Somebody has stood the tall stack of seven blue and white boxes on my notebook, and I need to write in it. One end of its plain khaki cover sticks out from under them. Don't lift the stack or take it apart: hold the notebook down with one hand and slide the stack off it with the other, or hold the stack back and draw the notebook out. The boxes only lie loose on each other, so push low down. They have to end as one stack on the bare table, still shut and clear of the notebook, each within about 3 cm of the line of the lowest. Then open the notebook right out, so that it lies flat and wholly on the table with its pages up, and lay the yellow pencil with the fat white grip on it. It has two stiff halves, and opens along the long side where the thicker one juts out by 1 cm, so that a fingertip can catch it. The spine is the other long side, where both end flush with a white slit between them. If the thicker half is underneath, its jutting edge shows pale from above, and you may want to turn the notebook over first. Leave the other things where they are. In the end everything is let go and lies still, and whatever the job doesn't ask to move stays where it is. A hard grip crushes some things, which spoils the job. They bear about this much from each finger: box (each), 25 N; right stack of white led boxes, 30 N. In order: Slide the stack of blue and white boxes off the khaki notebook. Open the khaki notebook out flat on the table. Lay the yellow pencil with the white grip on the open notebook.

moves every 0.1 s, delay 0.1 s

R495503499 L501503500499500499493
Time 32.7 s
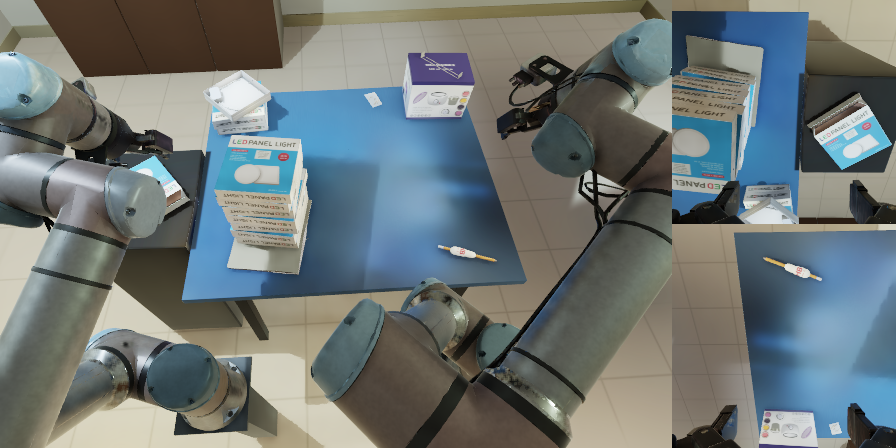C558 R592640389500588548400502496087 L406641377497588547400500495088

R490506499 L501507500499501498493
R484508498 L502510499498501498493
R481510498501501500500 L502513500498501497490
R479511497 L502514500498501497500
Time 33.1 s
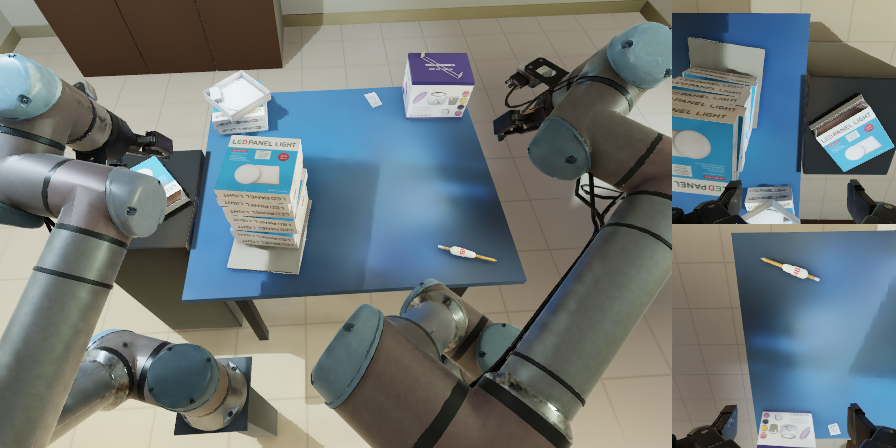C558 R590641389500588548400501496087 L407642377498589547400501495083

R479512497 L502514500498502497500
R479512497 L502514500498502497500
R479512497 L502514499498502497500
R478512497501501500500 L502514499497502497500
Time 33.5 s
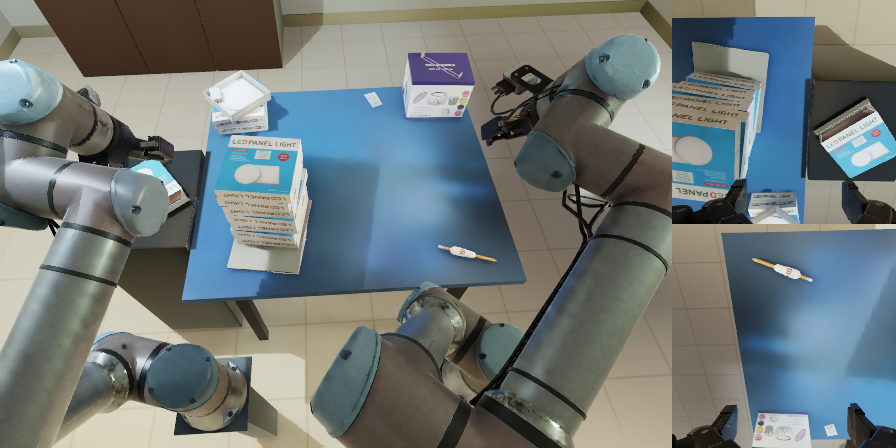C558 R585644388500587549400501497087 L407646377502589545400504497078

R478512497 L502514499497501497500
R478512497 L502514500497501497500
R478512498 L502514500497501497500
R478512498501501500500 L502514500498501497500
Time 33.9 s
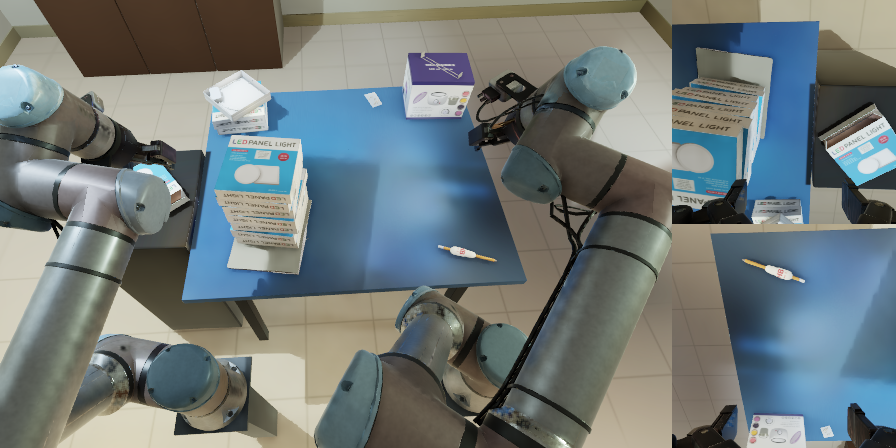C558 R580647387500587549400501498087 L408649376504590543400506497078

R478512498 L502515500498502497500
R478512497 L502515500498502497500
R479512497502501500500 L502515500498502497500
R479512497 L502514499498502497489
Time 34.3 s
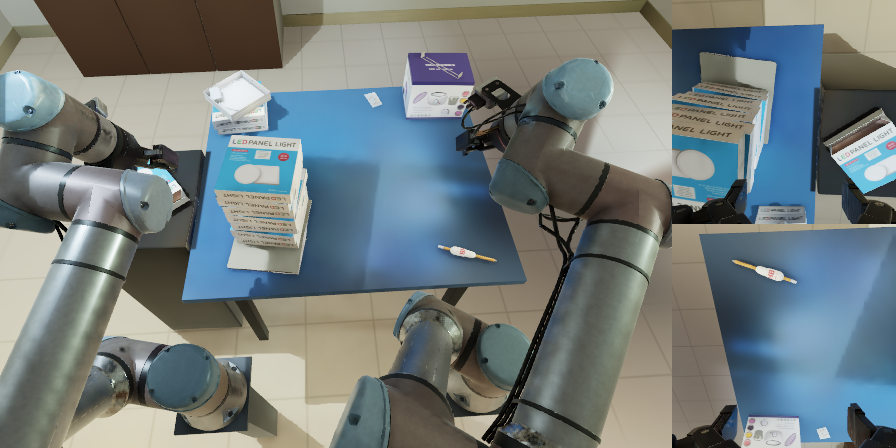C558 R575650387500587550400501498087 L408652376507591541400508499078

R479512497 L502514499497501497489
R478511497 L502514499497501497489
R478511497 L502514500497501497490
R478511497 L502514500498501497494
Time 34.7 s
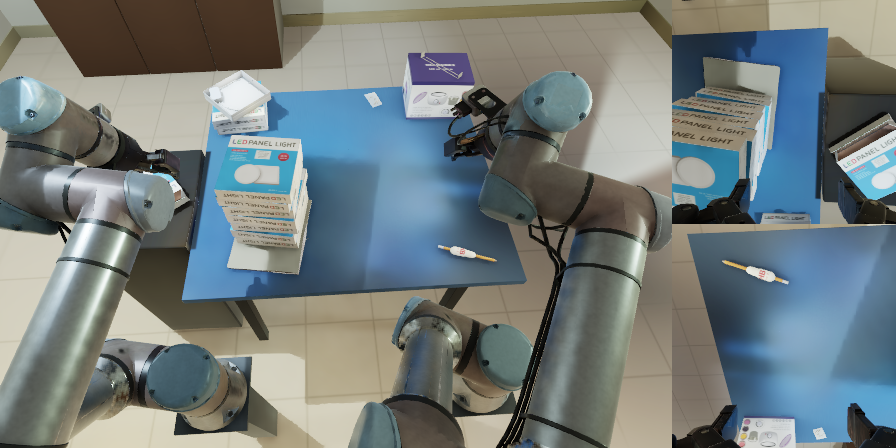C558 R569653386501586551400501499087 L409656376510591539401511500067

R478512497501501500500 L502514500498502497500
R478512497 L502514500498502497500
R478512497 L502514499498502497500
R478512497501501500494 L502514499497502497493
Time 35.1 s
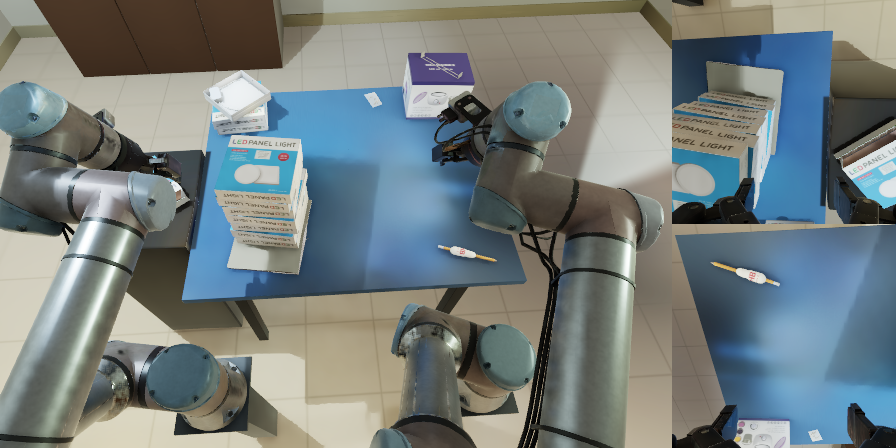C558 R564656385501586551400501500087 L409659376513592537401514501067

R479512497501501500494 L502515499497501497493
R479512497501500500494 L502515500497501496493
R479513498 L502515500498501496490
R478513498501500500500 L502514500498501496500
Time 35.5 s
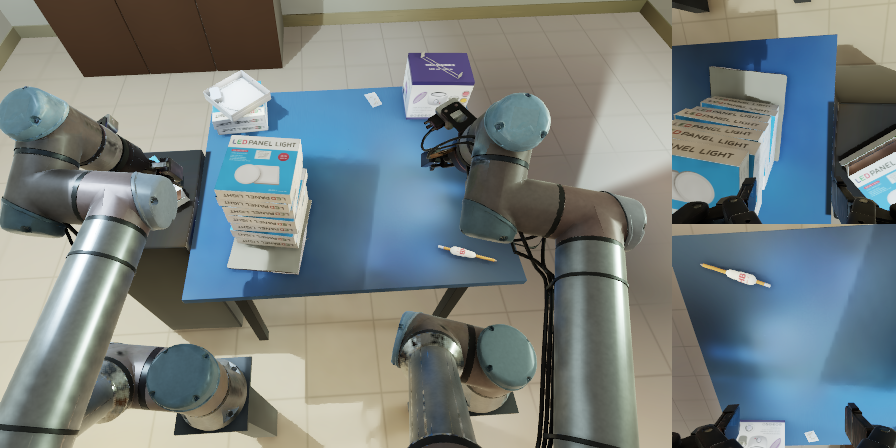C558 R559658384501585552400501500083 L410662376516592535401516502062

R478513498 L502514500498502497500
R478512498501501500500 L502514499498502497500
R478512497 L502514499497502497500
R478512497 L502514499497502497500
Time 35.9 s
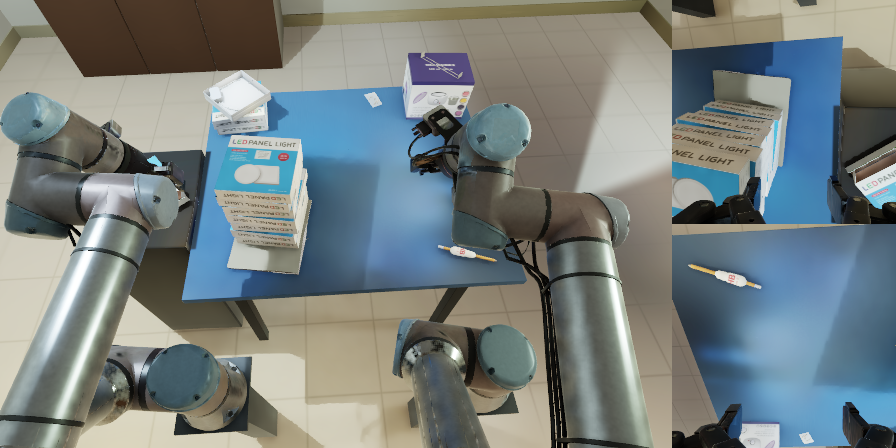C558 R554661384501585553400501500081 L410666376519592534402519503057

R479512497501501500500 L502514499497501497500
R479513497 L502514500498501497500
R479513498 L502514500498501497500
R478513498501501500500 L502514500498501497500
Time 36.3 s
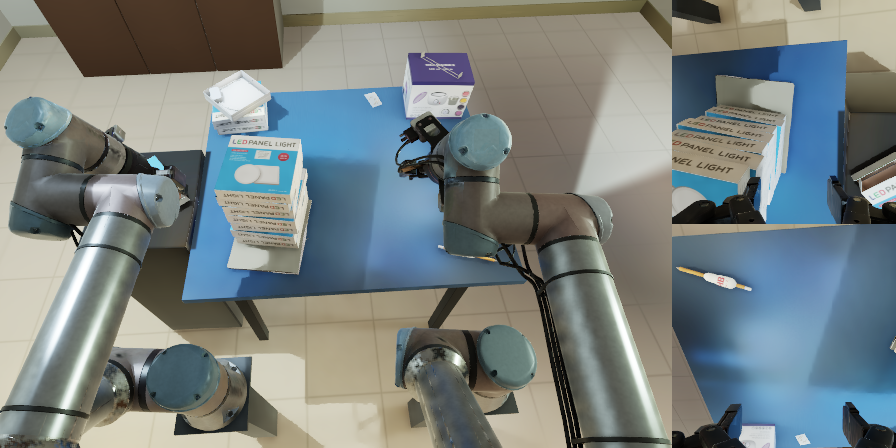C558 R548664383501585553400501501081 L411669375522592531403522503057

R478513498 L502514500498502497500
R478512497 L502515499497502497500
R478512497501501500500 L502515499497502497500
R478512497 L502515499497502497489
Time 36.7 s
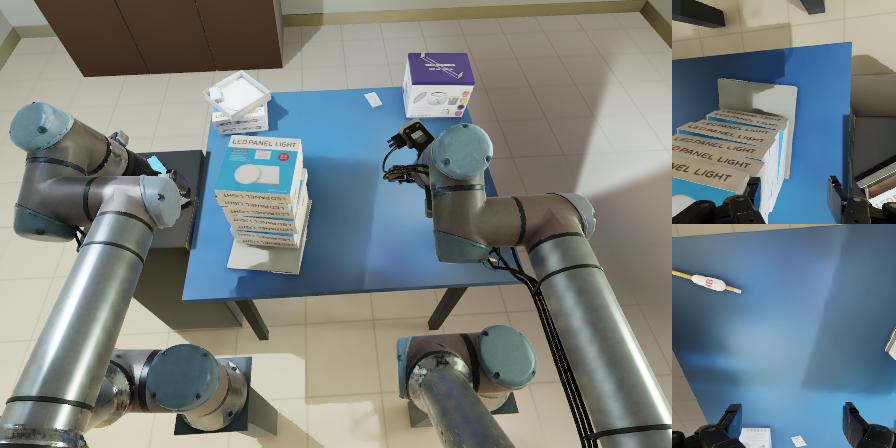C558 R544666382502584554400501501081 L411672375524592529403524504057

R478512497 L502514499498501497489
R478513497501501500500 L502514500498501497489
R478513497 L502514500498501497490
R478513497 L502514500498501496494
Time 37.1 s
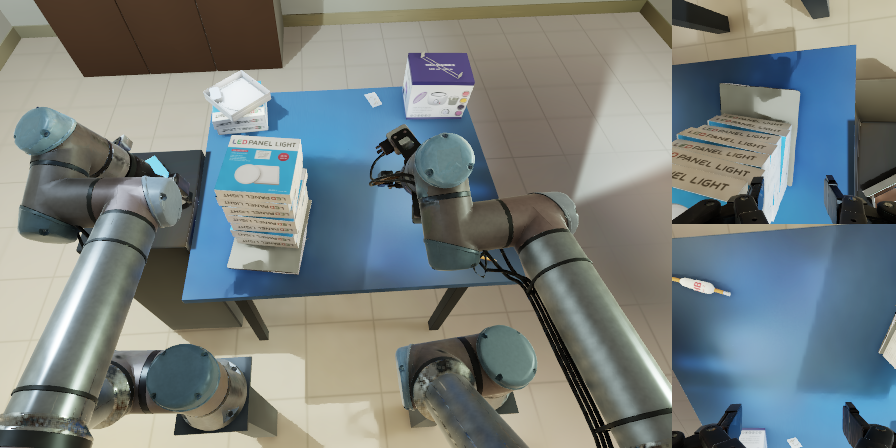C558 R539669381502584554400501502081 L412676375527592527404527505049

R478513498501501500500 L502514499497502496500
R479512498 L502514499497502496500
R479512498 L502514499497502497500
R479512497502500500500 L502514499498502497493
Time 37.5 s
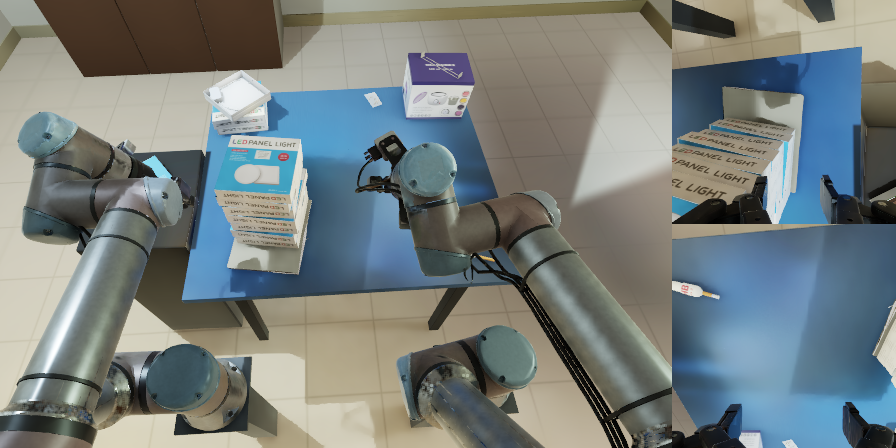C558 R533672380502583555400501503081 L412679375530592525405530505046

R478512497 L502514500498501497493
R478513497 L502514500498501497493
R478513497501501500500 L502514500498501497490
R478513497 L502514499498501497500
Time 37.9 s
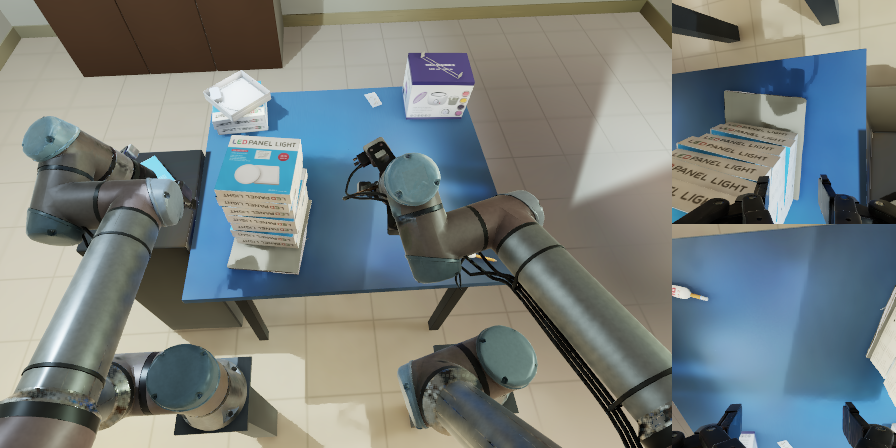C558 R528675380502583556400501503081 L413683375533592523406533506039

R478513497 L502514499498502497500
R478512497 L502514499497502497500
R478512497501501500500 L502514499497502497500
R479512497501501500495 L502514499497502497500
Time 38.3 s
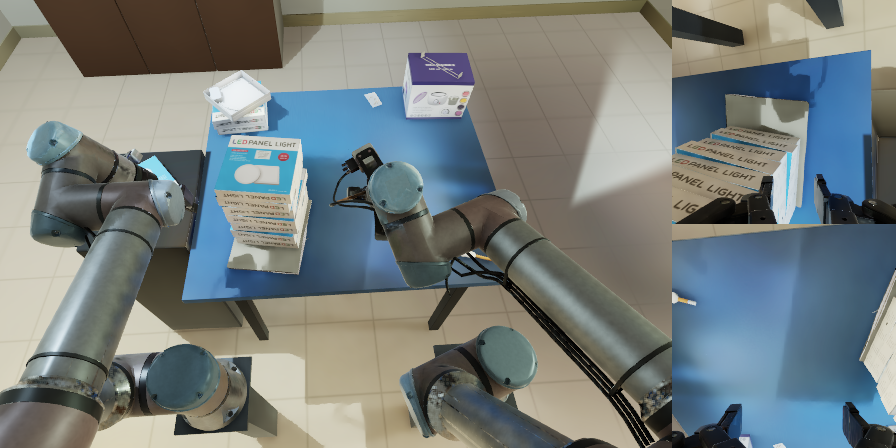C558 R523678379503583556400501504081 L413686375536591521407535507036

R479512498502501500495 L502514500498501497500
R479512497501501500495 L502515500498501497500
R478513497 L502515500498501497500
R478513497 L502515499498501497500
